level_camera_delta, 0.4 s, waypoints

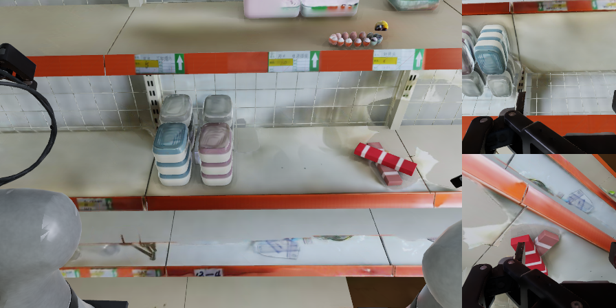R 509 571 552, -32 88 35, -80 -6 -60, 88. L -376 297 502, 4 87 49, -100 2 4, 87. Camera 706, -2 67 75, 100 2 0

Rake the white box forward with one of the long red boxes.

R518540526503489499500
